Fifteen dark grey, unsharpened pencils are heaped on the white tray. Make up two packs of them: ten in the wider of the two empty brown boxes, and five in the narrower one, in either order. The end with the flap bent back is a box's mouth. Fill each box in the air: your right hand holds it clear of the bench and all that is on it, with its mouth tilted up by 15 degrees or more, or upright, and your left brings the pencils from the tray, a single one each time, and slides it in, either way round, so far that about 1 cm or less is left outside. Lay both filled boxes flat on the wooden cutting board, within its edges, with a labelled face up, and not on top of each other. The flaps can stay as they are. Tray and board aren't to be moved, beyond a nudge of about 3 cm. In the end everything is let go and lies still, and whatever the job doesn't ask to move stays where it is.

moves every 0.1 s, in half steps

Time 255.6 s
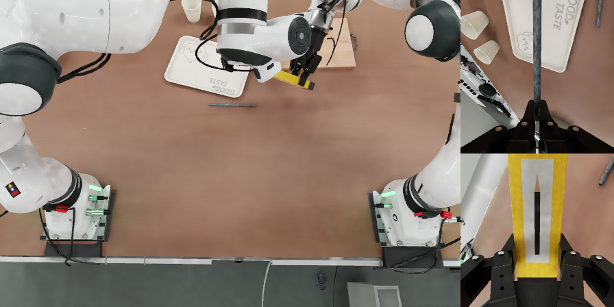C570 R555732397470548418457570557045e616627368 L493689399453573549475542413007e417600329

L524510504502500504493
L528514504
L530516504
L526512504
L524508506
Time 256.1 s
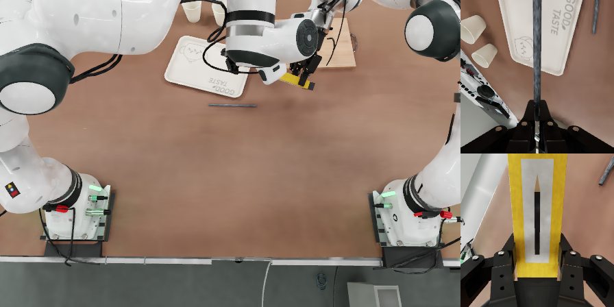C570 R555732397470548418457570557045e616627368 L496692399452574548475541412007e421603331

L522506506
L522504506
L520504506506502502493
L520504504506502502493
L516502506506502502493
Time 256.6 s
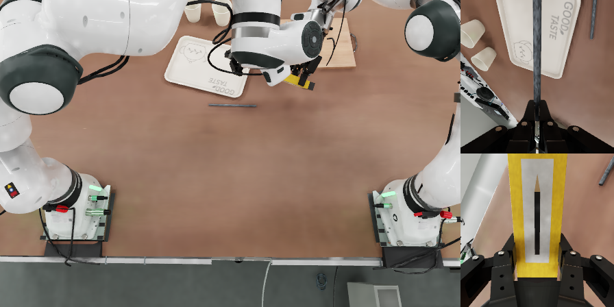C570 R555732397470548418457570557045e616627368 L499693398452574547475540412007e423605332

L512500506506500502493
L508498508508500502493
L506498508508502502493
L506496506508502502493
L506496506508502500493
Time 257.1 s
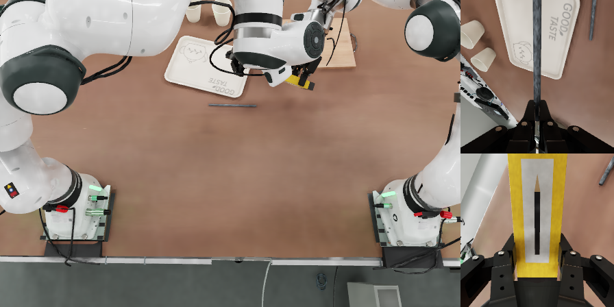C570 R555732397470548418457570557045e616627368 L499694398452574547475540412007e424606332

L506496508508502500493
L504496508506500500493
L502498508
L500500508
L498500506
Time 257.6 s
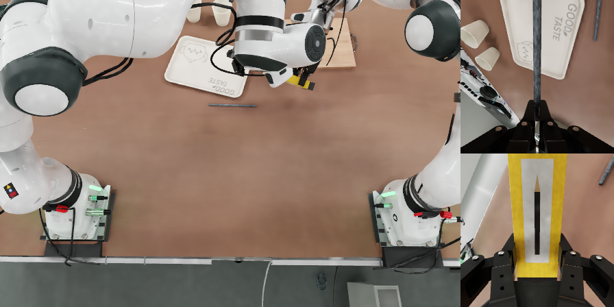C570 R555732397470548418457570557045e616627368 L500693399452573549474542413007e424606332

hold
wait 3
L510504500
L520510502
L534518504
L544526505
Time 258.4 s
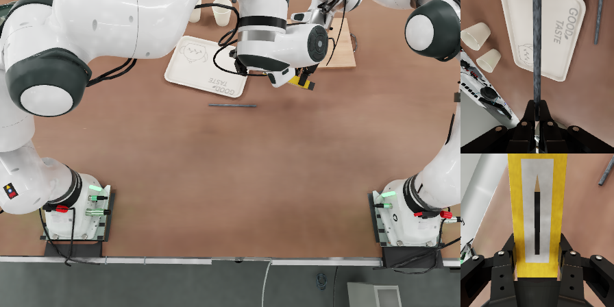C570 R555732397470548418457570557045e616627368 L503694399453573550475543413007e426608332

L556536505
L566542505
L576548505
L580552507
L580550505
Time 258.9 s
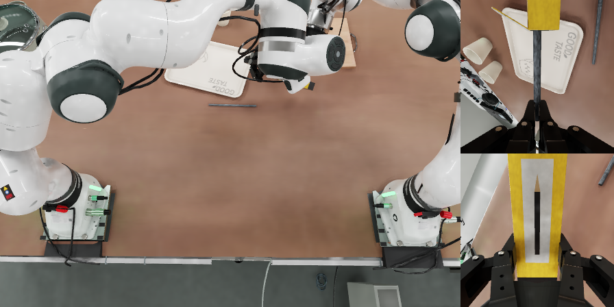C570 R555732397470548418457570557045e616627368 L514702399452572550474543413007e436619334

L576548505
L564540503
L552532503
L536522504498502502515
L526512504498502502515
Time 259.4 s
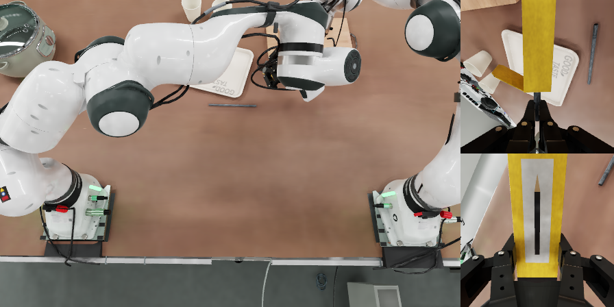C570 R555732397470548418457570557045e616627368 L524710399452572550476544414012e445633334

L514504504496504502515
L506498504
L494488506496504502500
L486482504496504504500
L468468502496504502500
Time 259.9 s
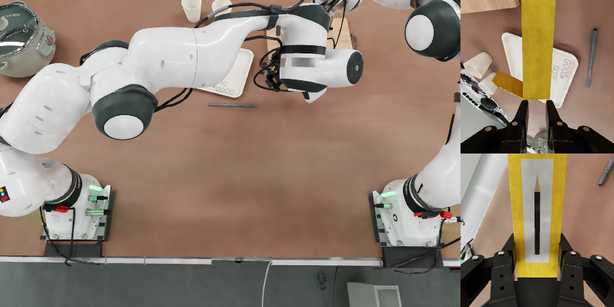C570 R555732397470548418457570557045e616627368 L526710398452572550476545414022e446634333

L452456499496504502500
L428452495492502498500
L410456491490502494500
L398480485484500484500
L388504474478496478500
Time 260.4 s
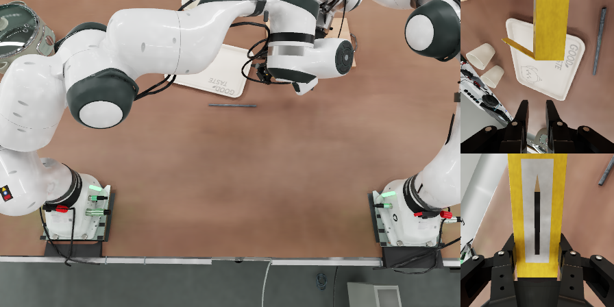C570 R555732397470548418457570557045e616627368 L517704400454573550477544413022e438622335

L388538468472492472500
L391558463468492468500
L414556465474492472500
L421562463472492472500
L429568459470492468500
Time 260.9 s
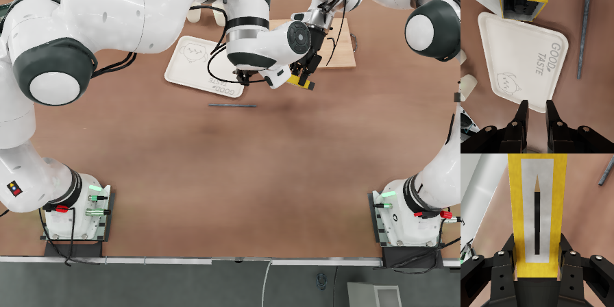C570 R555732397470548418457570557045e616627368 L504714400465586537486534407022e424608337

L439562461472492470500
L436564465472494470500
L434562465470494468500
L440554465470496470500
L438556467470498470500
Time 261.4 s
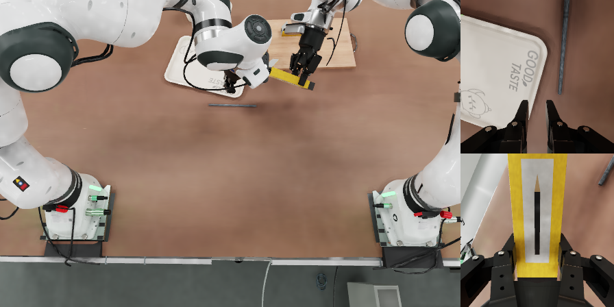C570 R555732397470548418457570557045e616627368 L495729398479595522495521402022e415604341

L438558469470500470500
L446548469472500474500
L448552471474500474500
L452556473476500474500
L466540474482500480500
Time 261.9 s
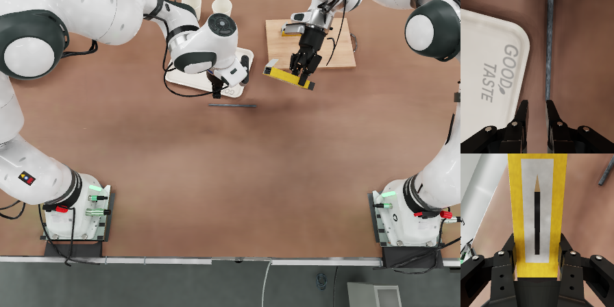C570 R555732397470548418457570557045e616627368 L486742396491599507497507400022e410604345

L474544476484500482500
L484544478486500484500
L492538480488500486500
L496538482490500488500
L500534486492500490500
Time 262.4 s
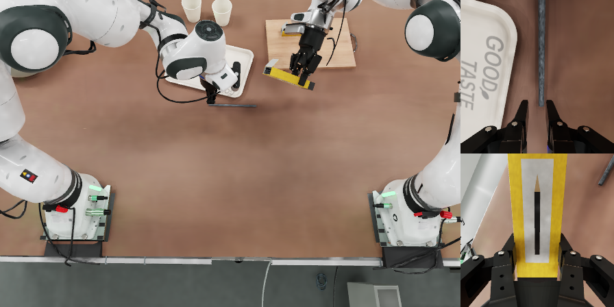C570 R555732397470548418457570557045e616627368 L483750394496600503496502400022e409606349

L500530488492500490500
L498526492494500492500
L498522498496500492500
L498518502498500492500
L498512504498500494500
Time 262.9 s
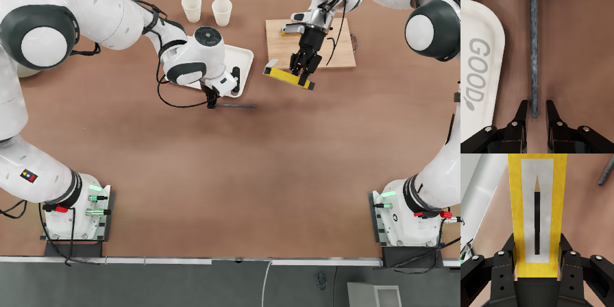C570 R555732397470548418457570557045e616627368 L483756392497600500497500400022e410608351

L498512504
L500512504
L502510506500500494500
L502508506500500494500
L502504506
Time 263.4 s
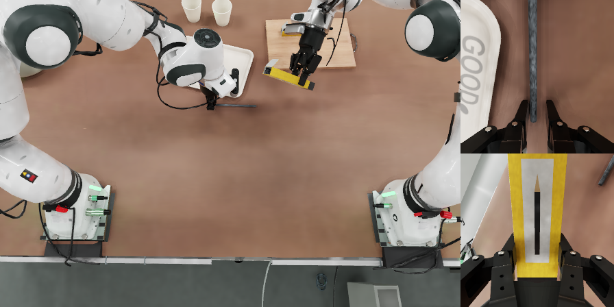C570 R555732397470548418457570557045e616627368 L483758392497600499497499400022e411609352

L502500506
L502500506
L502500506
L500500504
hold
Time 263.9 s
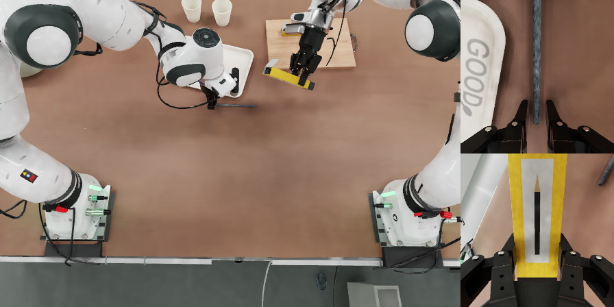C570 R555732397470548418457570557045e616627368 L484758393499600500497500400022e411610353

hold
L496500498
L496500496
L496500496
L496500494
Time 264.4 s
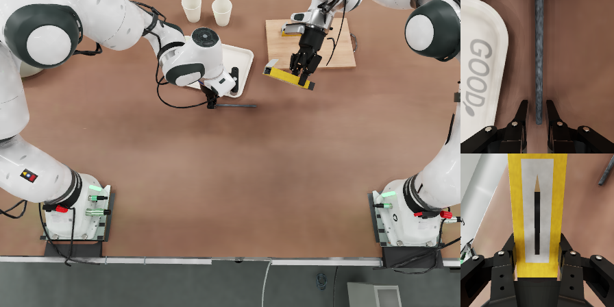C570 R555732397470548418457570557045e616627368 L484758394500600500497500400022e411610353

L496500494
L496500494
L496500494500500500478
L498500494500500500478
L496500494500500500480
L498500492500500502494
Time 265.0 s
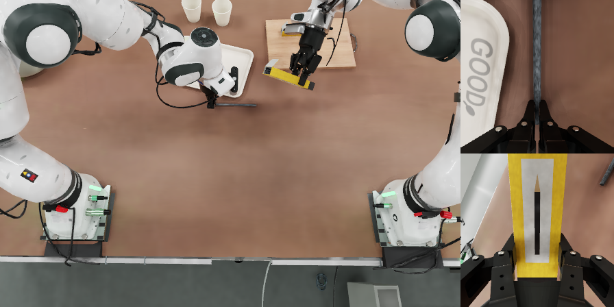C570 R555732397470548418457570557045e616627368 L483758394500600500497500400007e410610353

L498500494500500502493
L498500494500500502493
L498494494
L498490494
L498470494
L500448498502500504493
L500418502510500510493
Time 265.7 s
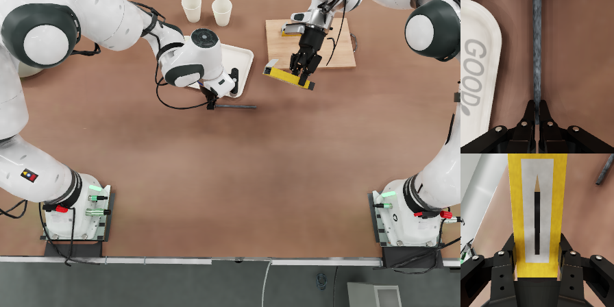C570 R555732397470548418457570557045e616627368 L483757392499600500496500400007e410608351

L500392510516498516493
L502374514528498524493
L504368516536498530493
L510370520542500533493
L512374526544500535493
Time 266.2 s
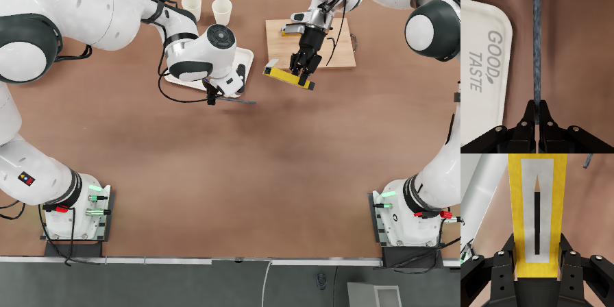C570 R555732397470548418457570557045e616627368 L483739391484598514492513401007e409601341

L514378534544502535493
L517382538544504535493
L519378540542504531493
L523370538538504529493
L523354538534502524493
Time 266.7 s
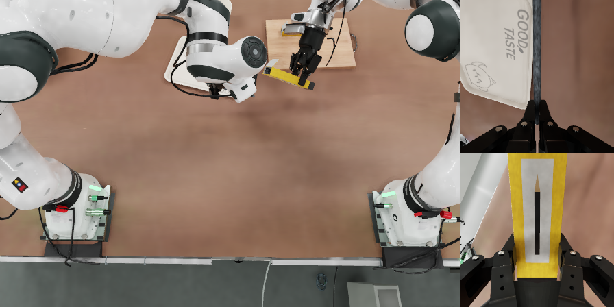C570 R555732397470548418457570557045e616627368 L483721393464586535481530407007e412599333

L525340538532502520493
L528336536528502516493
L532336534524502514493
L538360529518502512493
L542382525516502510493
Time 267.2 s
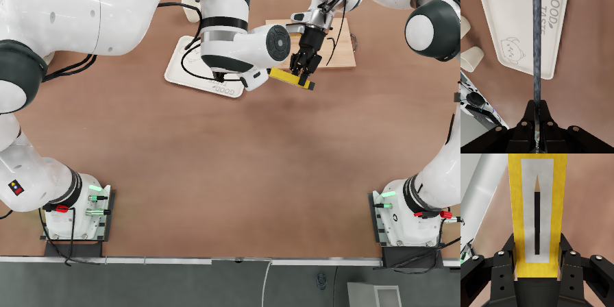C570 R555732397470548418457570557045e616627368 L487697396457578546476539411007e412597328

L540420521512502508493
L538448519510502506493
L536468520508500504493
L530478520506500504493
L524482520506500502493
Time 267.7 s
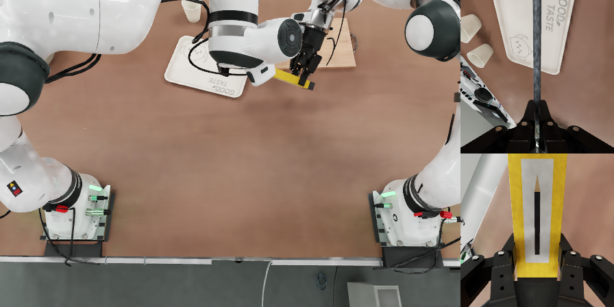C570 R555732397470548418457570557045e616627368 L490691396456576547475540412007e414598328

L520480518506500502493
L518476518508500502493
L518474518508500502493
L518476514506500502493
L514484510
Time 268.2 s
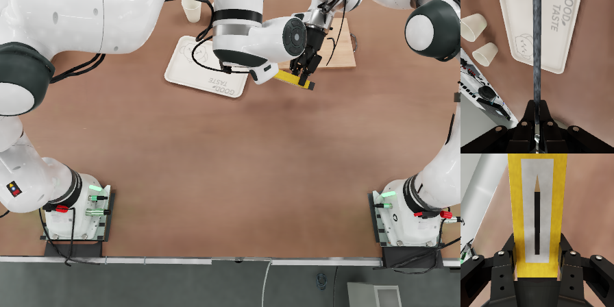C570 R555732397470548418457570557045e616627368 L492689398455574549474542413007e415599328

L508494506
L502500504
hold
hold
hold
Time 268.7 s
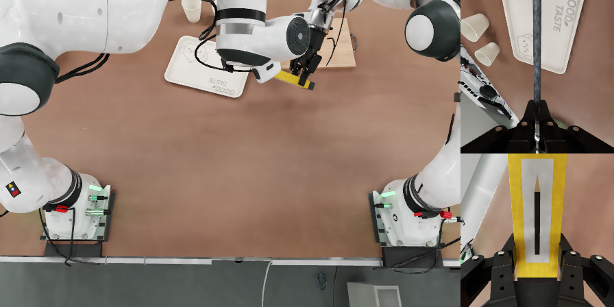C570 R555732397470548418457570557045e616627368 L493689399455574550474542413007e416600329

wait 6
L502500500
L504500500
L512504502
L518508504500498498493
L526512504
L530518504
L532522504
L530522504
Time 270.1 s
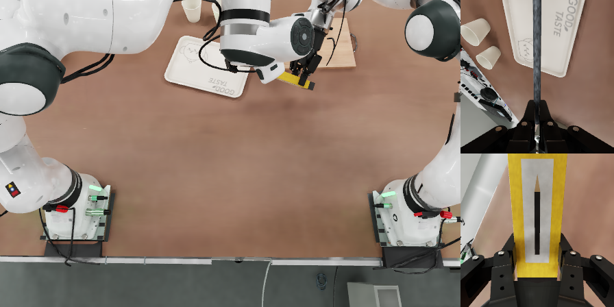C570 R555732397470548418457570557045e616627368 L496690399455575550474542413007e418601329

L524520504
L522518502
L522516502
L520514502
L520514502
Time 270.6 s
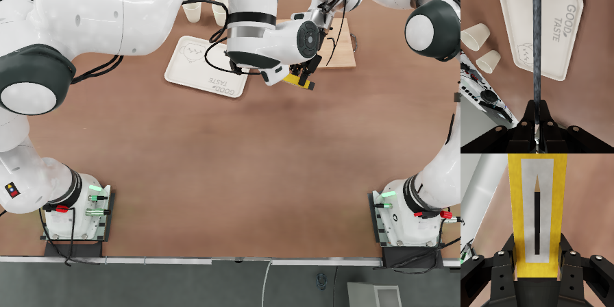C570 R555732397470548418457570557045e616627368 L499692399455575549473541413007e421603331

L518514500
L514512502
L510510502
L508508502
L506508502
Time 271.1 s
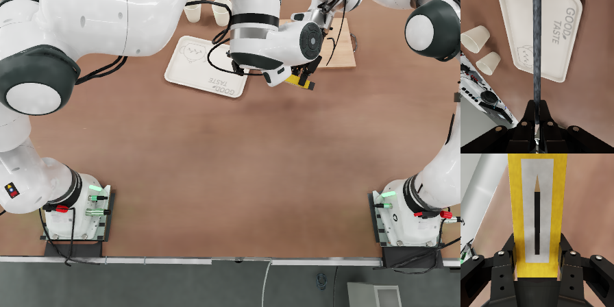C570 R555732397470548418457570557045e616627368 L500693399455575549473541413007e422604331

L506508502
L506508502
L504506502
L502504502
hold
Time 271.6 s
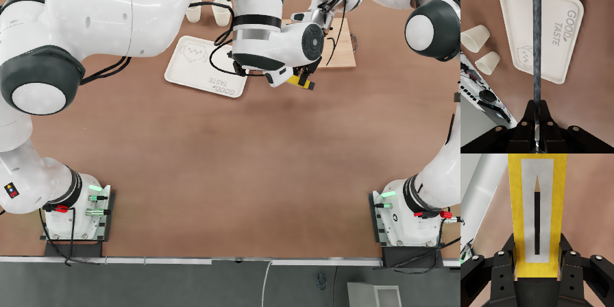C570 R555732397470548418457570557045e616627368 L501694399455574549475542413007e423606332

hold
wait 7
L508502500
L518508502
L530516504
L542524505
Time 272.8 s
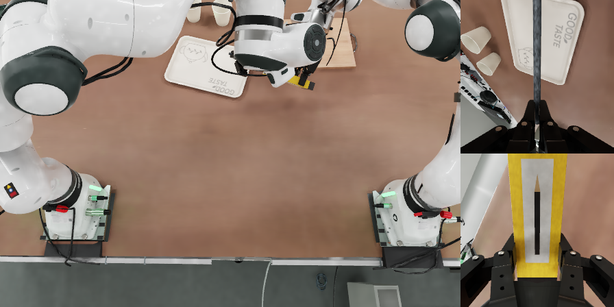C570 R555732397470548418457570557045e616627368 L503694399455574550475543413007e425607332

L558536505
L568546507
L578552507
L584556507
L582554507
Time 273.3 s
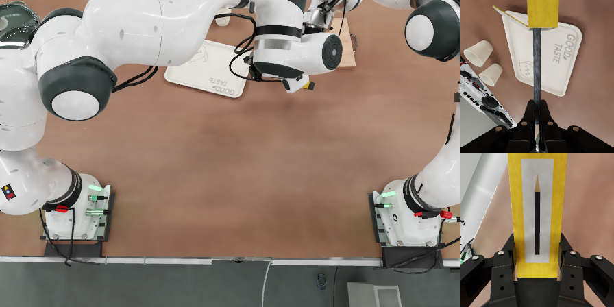C570 R555732397470548418457570557045e616627368 L514701399455574550474543413007e434616334

L578552507
L566544505
L554538505
L540526503498500500515
L528518504498502500515
